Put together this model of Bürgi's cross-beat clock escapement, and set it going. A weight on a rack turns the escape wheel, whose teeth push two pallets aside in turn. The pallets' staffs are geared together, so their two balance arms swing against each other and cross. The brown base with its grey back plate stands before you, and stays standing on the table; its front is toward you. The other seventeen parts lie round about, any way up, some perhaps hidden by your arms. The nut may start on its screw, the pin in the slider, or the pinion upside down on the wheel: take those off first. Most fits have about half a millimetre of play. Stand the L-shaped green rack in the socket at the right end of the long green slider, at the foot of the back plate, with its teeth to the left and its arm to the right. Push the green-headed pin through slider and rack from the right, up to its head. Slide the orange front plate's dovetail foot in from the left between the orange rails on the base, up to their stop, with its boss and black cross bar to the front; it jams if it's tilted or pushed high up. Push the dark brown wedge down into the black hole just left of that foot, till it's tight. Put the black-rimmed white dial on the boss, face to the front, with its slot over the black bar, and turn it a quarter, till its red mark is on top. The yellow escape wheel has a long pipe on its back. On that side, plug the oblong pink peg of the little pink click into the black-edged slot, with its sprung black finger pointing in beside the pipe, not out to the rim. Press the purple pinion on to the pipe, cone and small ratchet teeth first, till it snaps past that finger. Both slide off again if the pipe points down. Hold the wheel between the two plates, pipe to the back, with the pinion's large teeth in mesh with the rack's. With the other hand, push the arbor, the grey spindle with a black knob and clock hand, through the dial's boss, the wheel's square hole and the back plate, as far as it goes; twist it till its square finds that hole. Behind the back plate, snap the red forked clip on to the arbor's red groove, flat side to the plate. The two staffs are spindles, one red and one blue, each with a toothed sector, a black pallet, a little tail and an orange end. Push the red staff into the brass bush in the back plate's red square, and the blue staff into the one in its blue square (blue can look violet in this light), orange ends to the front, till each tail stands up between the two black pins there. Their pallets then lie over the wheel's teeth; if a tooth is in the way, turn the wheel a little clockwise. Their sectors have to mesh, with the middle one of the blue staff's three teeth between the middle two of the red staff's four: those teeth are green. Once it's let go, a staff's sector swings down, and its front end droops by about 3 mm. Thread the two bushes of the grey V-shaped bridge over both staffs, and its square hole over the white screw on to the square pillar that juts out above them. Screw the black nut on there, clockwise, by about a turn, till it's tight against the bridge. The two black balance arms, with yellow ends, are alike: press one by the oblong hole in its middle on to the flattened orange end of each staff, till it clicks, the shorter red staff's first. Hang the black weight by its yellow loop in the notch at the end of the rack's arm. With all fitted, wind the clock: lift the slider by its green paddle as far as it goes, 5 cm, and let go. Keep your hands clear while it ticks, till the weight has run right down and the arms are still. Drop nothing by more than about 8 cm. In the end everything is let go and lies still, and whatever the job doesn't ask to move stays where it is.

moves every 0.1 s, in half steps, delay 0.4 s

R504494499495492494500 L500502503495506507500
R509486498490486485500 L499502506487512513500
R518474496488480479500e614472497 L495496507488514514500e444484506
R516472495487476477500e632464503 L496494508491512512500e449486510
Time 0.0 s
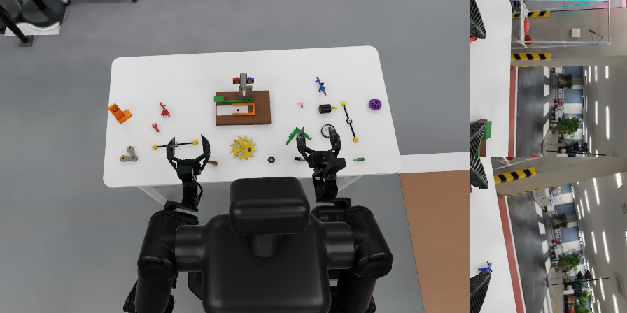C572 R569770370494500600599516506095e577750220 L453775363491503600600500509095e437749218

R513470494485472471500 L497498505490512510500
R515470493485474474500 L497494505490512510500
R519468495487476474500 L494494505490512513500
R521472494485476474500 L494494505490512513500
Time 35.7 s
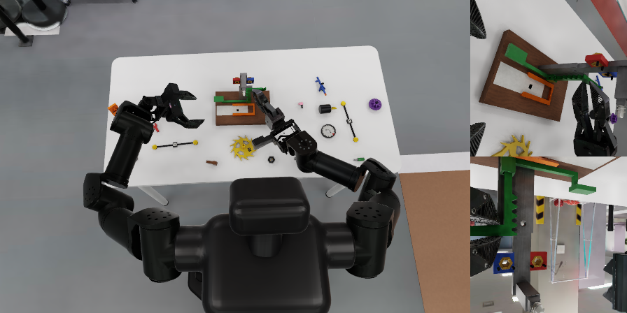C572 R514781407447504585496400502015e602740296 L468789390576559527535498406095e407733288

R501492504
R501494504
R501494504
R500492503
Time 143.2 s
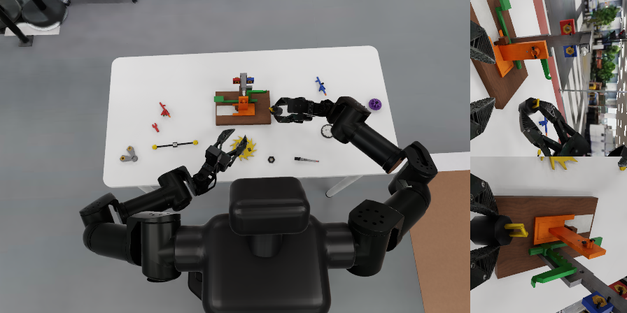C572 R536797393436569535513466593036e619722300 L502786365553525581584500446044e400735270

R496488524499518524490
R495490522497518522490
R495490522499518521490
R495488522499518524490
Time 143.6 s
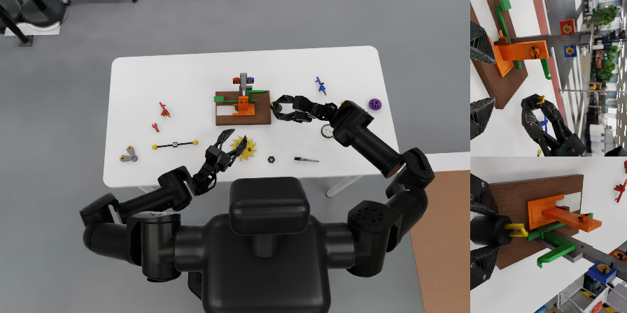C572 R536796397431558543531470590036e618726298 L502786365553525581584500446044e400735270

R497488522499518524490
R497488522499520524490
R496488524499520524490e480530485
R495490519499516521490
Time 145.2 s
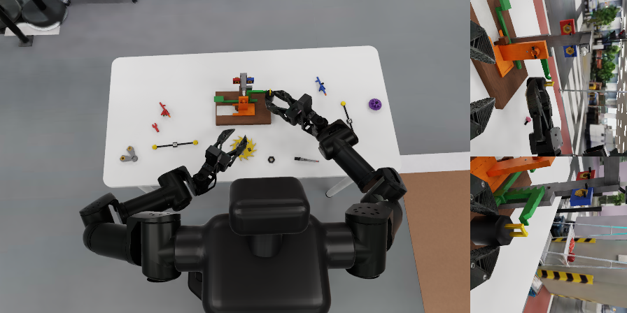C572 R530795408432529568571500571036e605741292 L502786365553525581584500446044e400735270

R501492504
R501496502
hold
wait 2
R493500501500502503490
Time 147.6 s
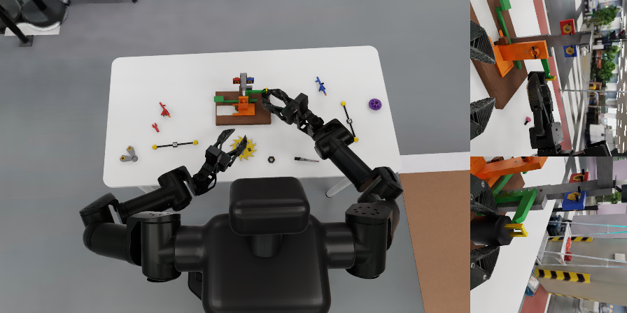C572 R526794409433527569571500570036e603742293 L502786365553525581584500446044e400735270

R487504500
R486508498
R486512496
R486512496
R488512494
R487506493
R487502493
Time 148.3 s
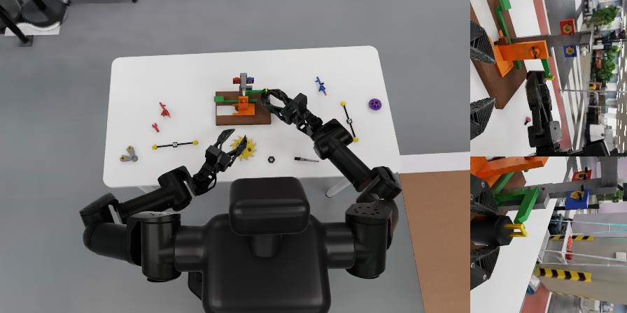C572 R525795410434527569572500569036e602742293 L502786365553525581584500446044e400735270

R488500494
R488500494
R488500494
R488500494
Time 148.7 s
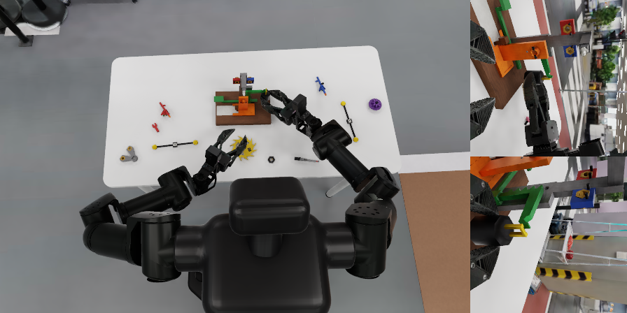C572 R525796410434528569572500569036e601743293 L502786365553525581584500446044e400735270

R488500494
R488500494
R488500494
R488500494
R488500494
R488500494
R488500494
R498500494
R505500493
R512498496
R517496499
R517496502
R519490505
R519480505
R514482504
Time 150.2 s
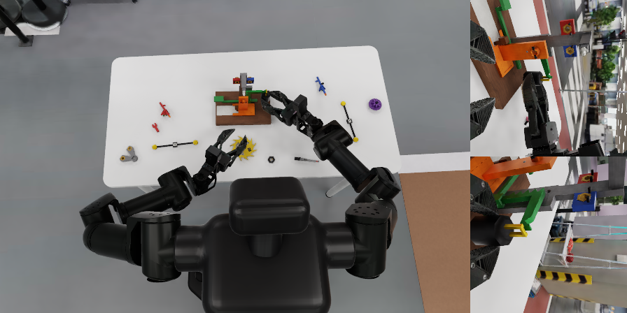C572 R526797409432528568571500571036e602742293 L502786365553525581584500446044e400735270

R507490505
R504496505
R507498505
R505496503
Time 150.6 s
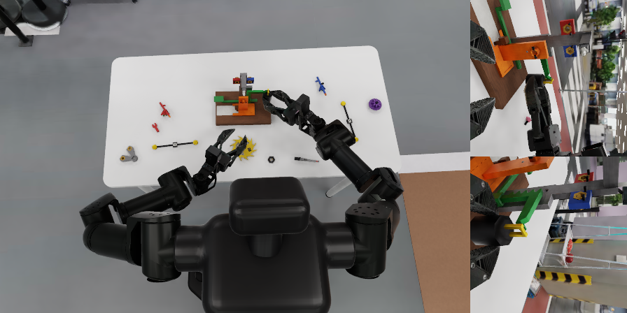C572 R528794409432527568571500571036e604742293 L502786365553525581584500446044e400735270

R505496503
R505496503
R508498504
R508498504
R505498503
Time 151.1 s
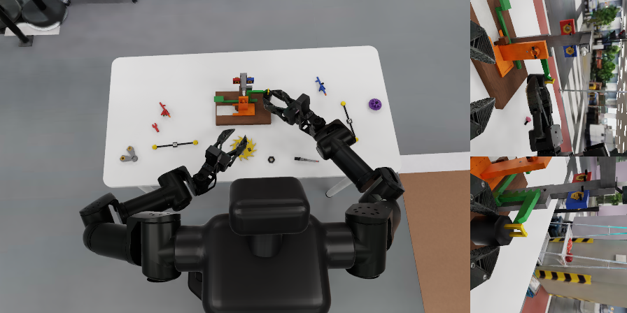C572 R527794409432527568571500571036e604741293 L502786365553525581584500446044e400735270

hold
hold
hold
R500502500
R497502500499502498490
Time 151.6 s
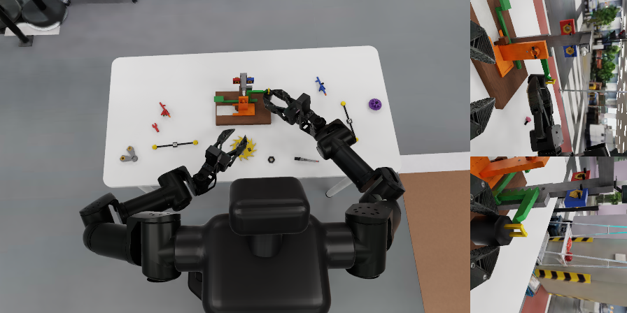C572 R528794409432527568571500570036e604741293 L502786365553525581584500446044e400735270

R494502499499502496490
R490500497499500496490
R493500498
R496498498
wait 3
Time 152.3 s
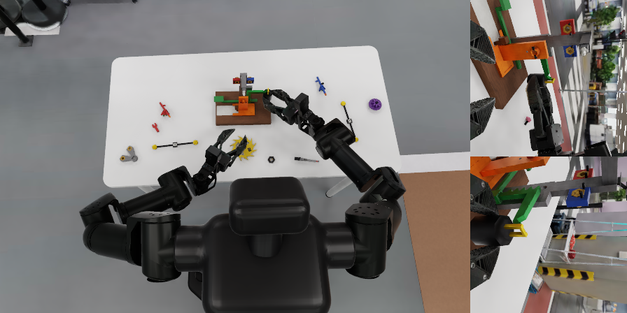C572 R527794409434530569572499569036e605741293 L502786365553525581584500446044e400735270

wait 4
R497500500
R497500500
R494500499
R492500499
R490500500
R490498500
R492500499
R492500499
R492500499
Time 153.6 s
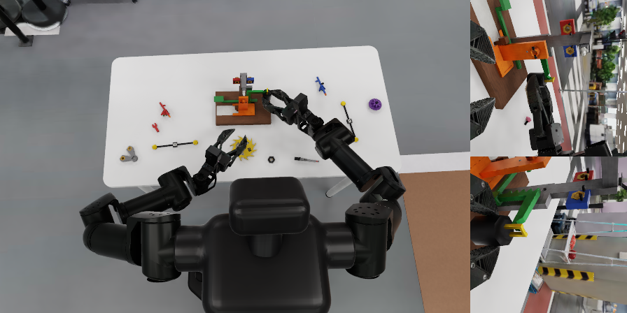C572 R526794409434530569572499569036e605741293 L502786365553525581584500446044e400735270

R494500499
hold
hold
hold
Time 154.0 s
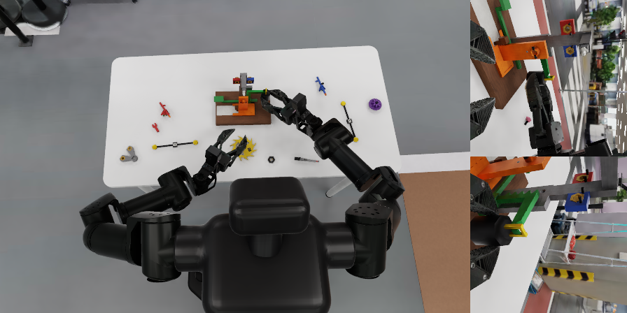C572 R525794409434530569572499569036e604741293 L502786365553525581584500446044e400735270

hold
hold
hold
hold
R497502500
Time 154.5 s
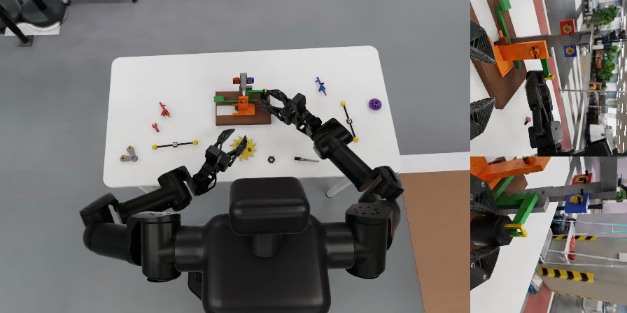C572 R525794409434530569572499569036e604741293 L502786365553525581584500446044e400735270

R493504501
R494508499
R498510501
R500510500
R499510498
R499504498
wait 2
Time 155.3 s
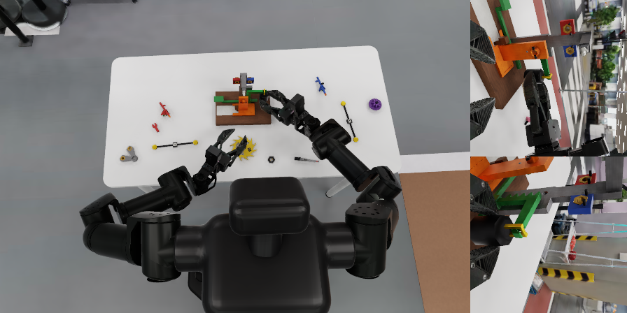C572 R524796409434530569572499569036e602742293 L502786365553525581584500446044e400735270

hold
R500500500500500500514
R500500500500500500511
R500500500500500500508
R502506499
R502506499
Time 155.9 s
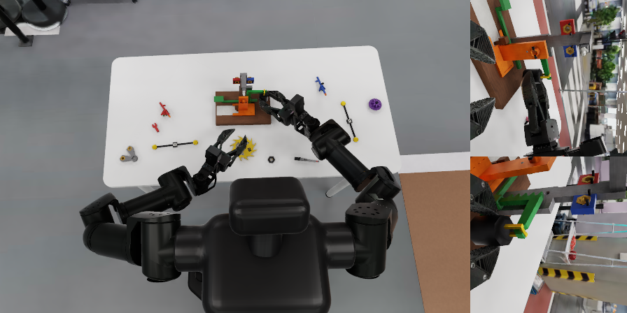C572 R524797409434530569572499569037e602742293 L502786365553525581584500446044e400735270

R502504499
R502504499
hold
hold
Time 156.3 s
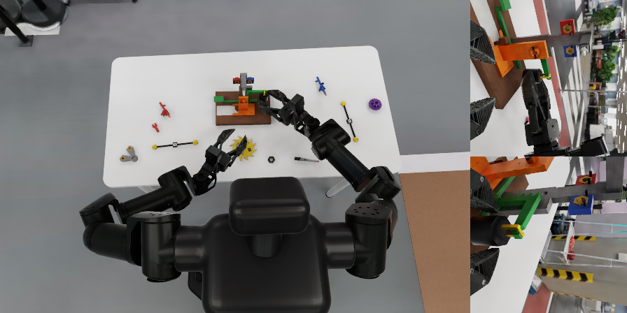C572 R524796409434529569572499569045e604742292 L502786365553525581584500446044e399734270

hold
R518494484 L483496501492504496500
R534486466 L468490502485510491500
R548484457 L460482511488508491500
R550484453 L466482509489506493500
R550492460496500495500 L469486506489508493500
R551498468494498492500 L471486508489508493500
R551498475493496491500 L466486509488506494500
R554502478491496489500 L466486509489506496500
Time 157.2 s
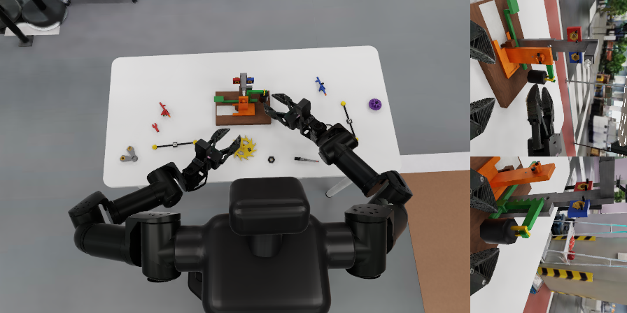C572 R531793401434529569572499569045e611739287 L495785365559531574580488441044e395728269

R555502480492496486500 L468484508491508495500
R552502479492496486500 L468486508489508493500
R549500482491496489500 L462490510488506494500
R548500483491496489500 L463490508488506494500
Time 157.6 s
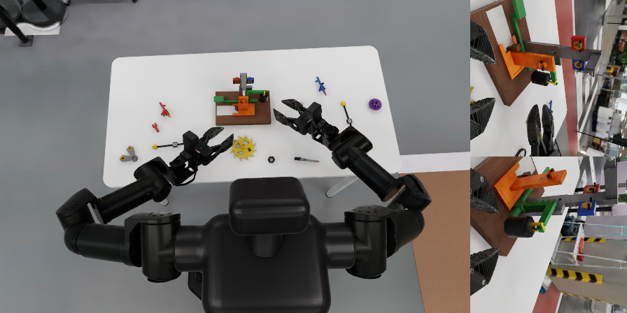C572 R541793396435537566570498571045e620733283 L489783366565534568576478438044e391721269

R549500484493496488500 L465488510488506494500
R550498483493496488500 L463488511488508494500
R552500482490496487500 L463486511488508494500
R554500481490496487500 L463488511488506494500
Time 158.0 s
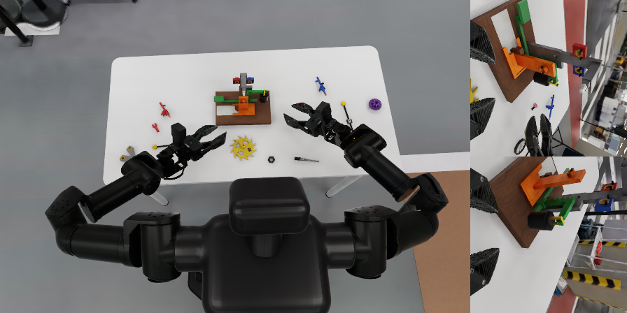C572 R551795391436548561568497573045e627726281 L483781366572536560570467436044e388716269

R552498482493496488500e519476488 L465488510488506494500
R551500480492496486500e516478488 L463490508488506494500
R548504480490496487500 L465488510491506495500
R548502483491496489500 L465488510491506495500
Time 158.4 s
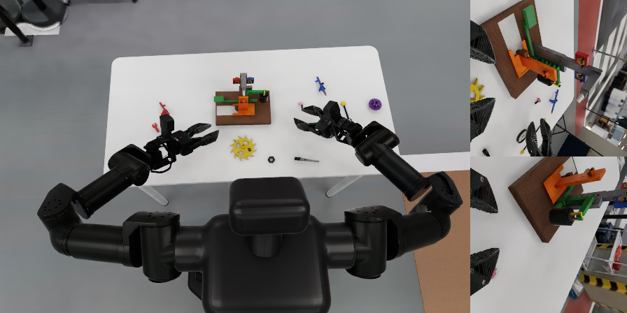C572 R561796387439558555565496576045e632720280 L477779366577538551563457436044e386712270

R549500484493496488500 L460486511487506493500
R549500482493496488500 L456486512484508492500
R551502480493496488500 L473490511492504496500
R552504479492496486500 L490494513
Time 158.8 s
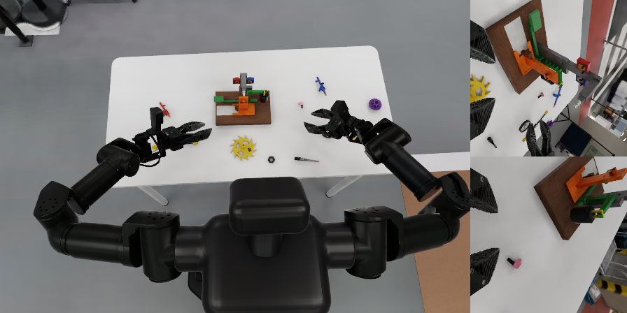C572 R571797382443566549562496578045e635715278 L471777367582538543557448437044e386710271

R552502479490496487500 L500498503
R551500480490496487500
R552502482492496486500
R550502483492496486500
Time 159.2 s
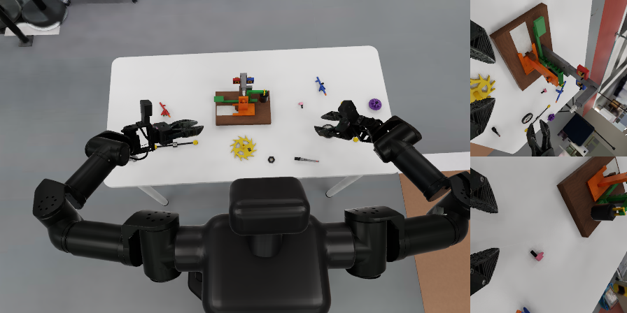C572 R581798378448574543560496580045e637710277 L466776368585538538553442439044e386709273

R555504480490496487500
R560502479489496486500
R539502487494498489500
R510498500
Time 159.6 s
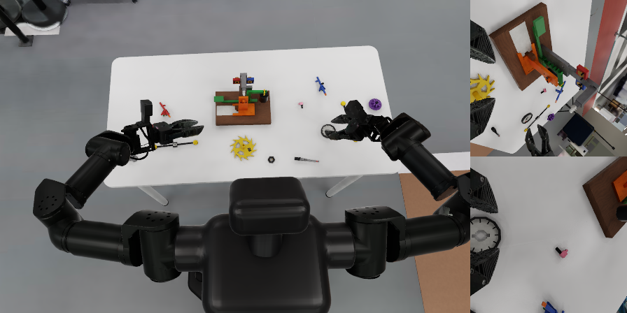C572 R591799373454582535556496582045e639706276 L466776368585538538553442439044e386709273

R502500499
hold
hold
hold
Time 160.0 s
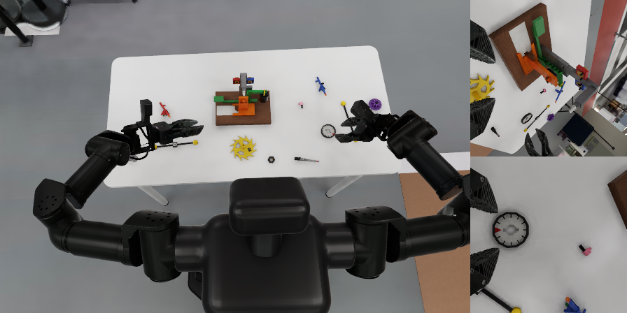C572 R599799371459586531555496584045e639704276 L466775368585538538553442439044e386709273

hold
R491514507498500501529
R483528514496500501529
R476536514494500502521
R477532516496500501507
R486522511
R486518508
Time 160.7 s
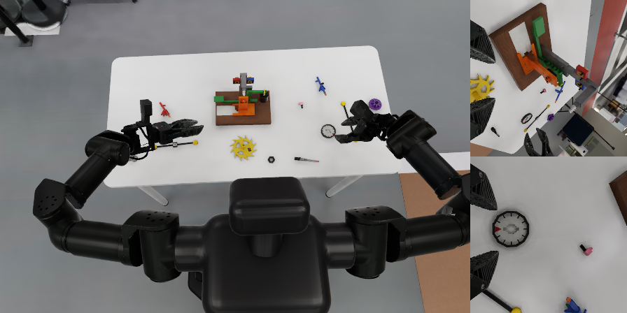C572 R598802372459586529554497584066e638706278 L466775368585538538553442439044e386709273

R491520507
R489518506
R489514506
R492514506
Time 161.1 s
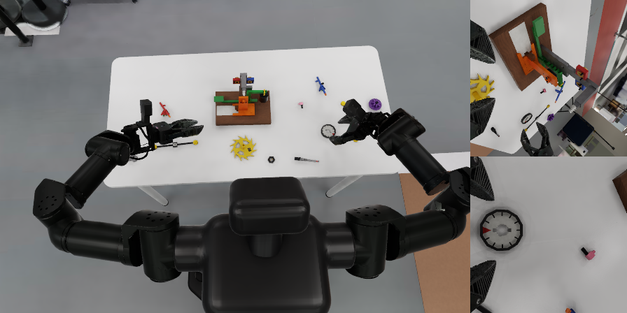C572 R595807374459587528554499584073e635712281 L466775368585538538553442439044e386709273

R495508504
R495508504
R494510505
R491510505
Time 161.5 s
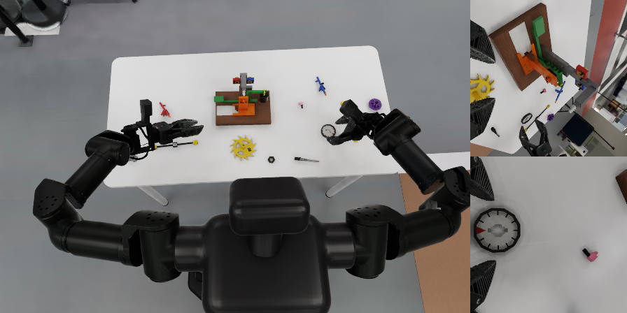C572 R593810375459587527554499584073e634714282 L466775368585538538553442439044e386709273

R495506504
hold
hold
hold
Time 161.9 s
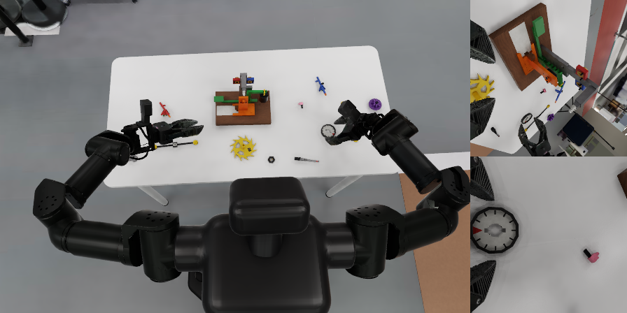C572 R592812375459587527554499584073e633715283 L466775368585538538553442439044e386709273

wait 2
R500500500500500500460
R500500500500500500460
R500500500500500500460
R500500500500500500460
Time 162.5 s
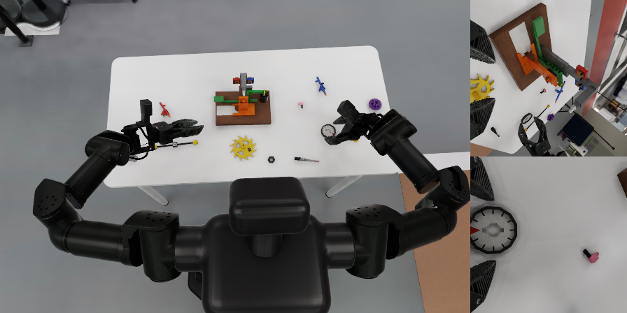C572 R592812375459587528555499584073e633716283 L466775368585538538553442439044e386709273

R500500500500500500460
R500500500500500500460
hold
hold
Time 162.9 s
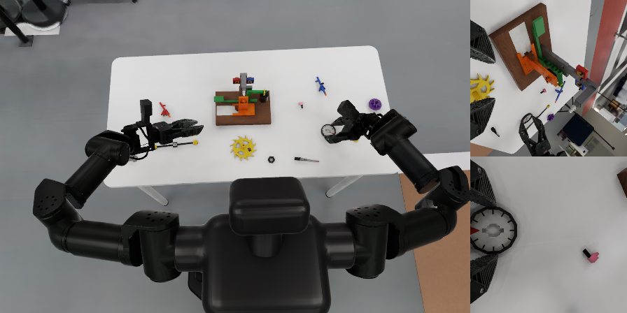C572 R592812375459587528554499584059e633716283 L466775368585538538553442439044e386709273

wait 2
R500480500
R500460500
R488442504510498500490
R478438505519496498490
R462458497526492497490
R453476496532490498490
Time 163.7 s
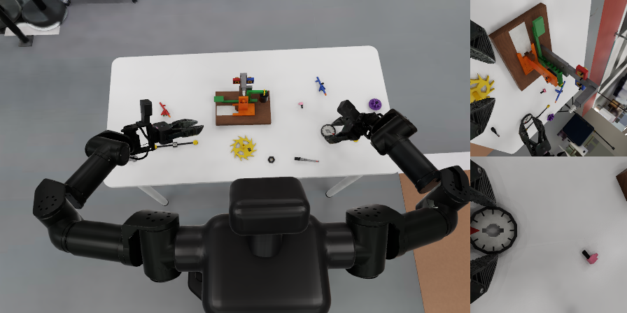C572 R592809375459587527554500584059e634714282 L466775368585538538553442439044e386709273

R449490490532490498490
R450490491532490498490
R444490491532488498490
R444492491530488496490
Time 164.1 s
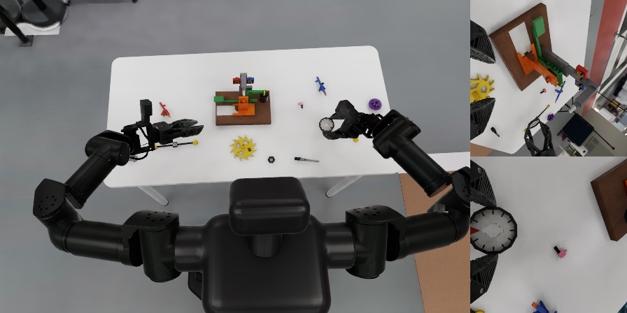C572 R584799377458580542551482584059e637709278 L466775368585538538553442439044e386709273

R441492490530488496490
R439490494532488495490
R435490495530488496490
R431490496530488496490
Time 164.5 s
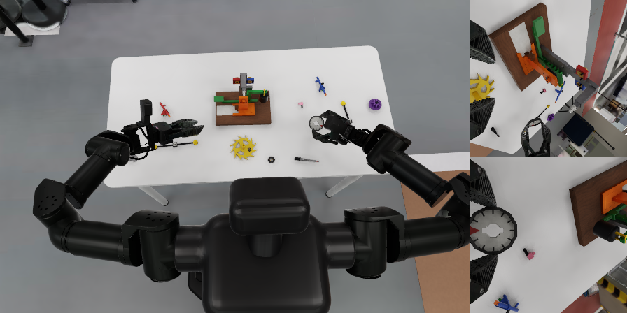C572 R574796378457568559544459580059e638710274 L466775368585538538553442439044e386709273

R429490497532488495490
R426490497532486495490
R426490500532486495490e475552497
R428490503531488494490e470554498
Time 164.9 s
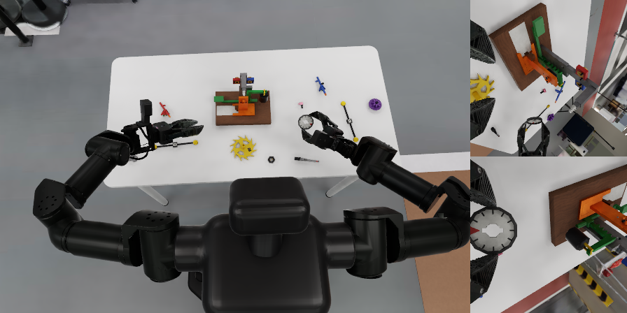C572 R562793379454554571535438570059e636714273 L466775368585538538553442439044e386709273

R426492503529490495490
R425492505529492492490
R434494506527492492490
R439490507523492494490
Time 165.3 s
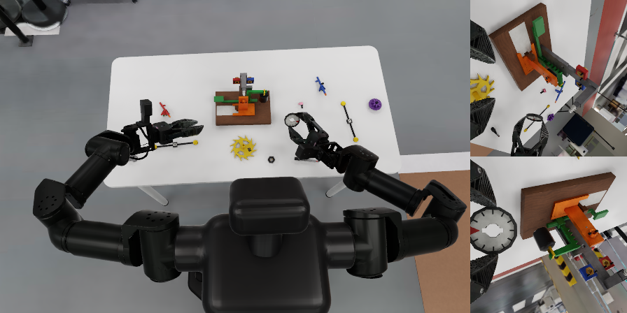C572 R547790380449538577524420555059e632723274 L466775368585538538553442439044e386709273

R453494509519496495490
R457494506515498496490
R457494506516496495490
R455492507518496494490
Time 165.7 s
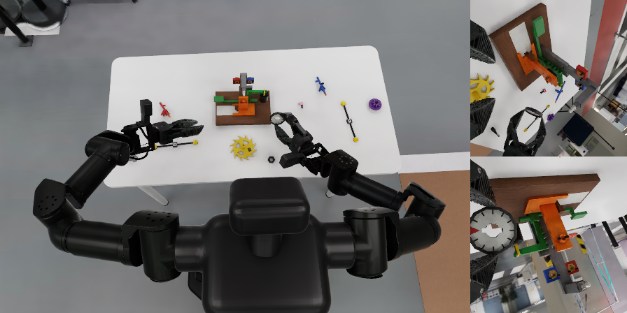C572 R534788381446524581516409538059e625732275 L466775368585538538553442439044e386709273

R439494513523498490490
R420490515530496489490
R406490516531496491490
R406492520531500488490
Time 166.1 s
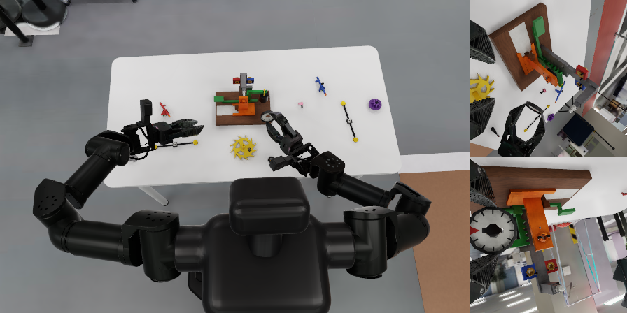C572 R525786383445517582511404527059e618738278 L466775368585538538553442439044e386709273

R431494532519500492490e426534523
R459496542509500498490e448518521
R493496533
R496496511
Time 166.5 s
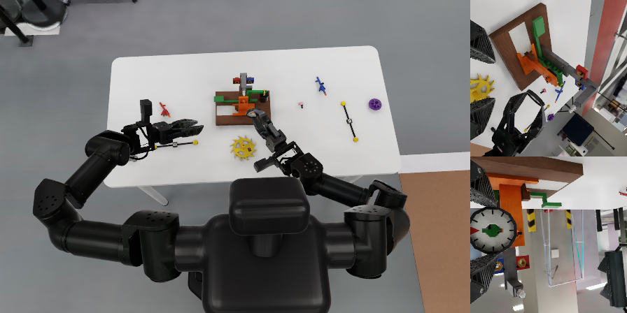C572 R509784386445503583501400503059e607745283 L466775368585538538553442439044e386709273

hold
hold
hold
R501498512500506500490
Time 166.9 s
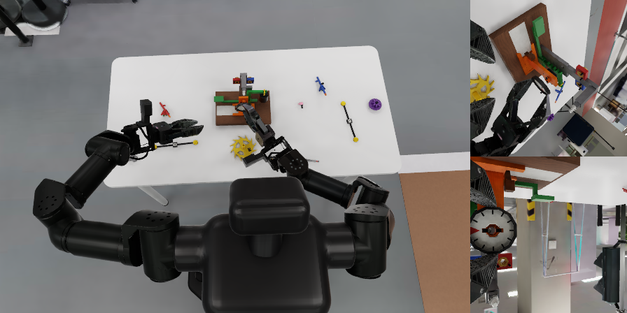C572 R504784391445500583500400500059e598748286 L466775368585538538553442439044e386709273

R502496522500510500490
R498496517500508500490
R499498511
R501500507
R503498508
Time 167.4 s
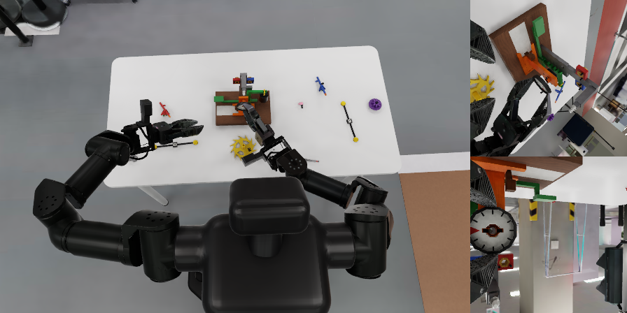C572 R504784393448500585500400500059e597748286 L466775368585538538553442439044e386709273

R501498504
R500500503
hold
R501504502
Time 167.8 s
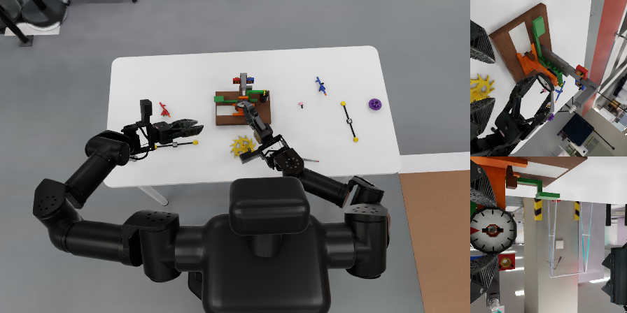C572 R504784395449500586499400499059e595749287 L466775368585538538553442439044e386709273

R503504500
R503502500
R503500500
R504500502
R504498502
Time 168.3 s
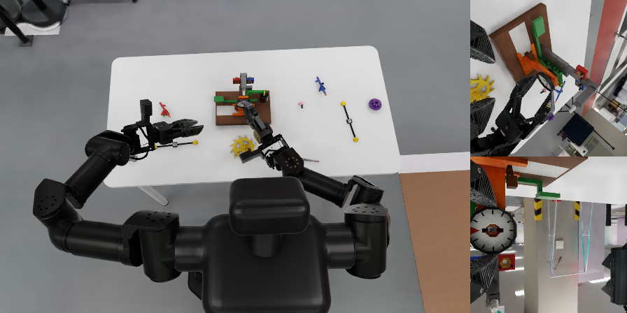C572 R504784395449500586499400500059e595749287 L466775368585538538553442439044e386709273

R504498502
R501496502
hold
R501496502
R501496502
R498496501
hold
R498498501
R498500501
hold
R498502501
hold
R500502500
hold
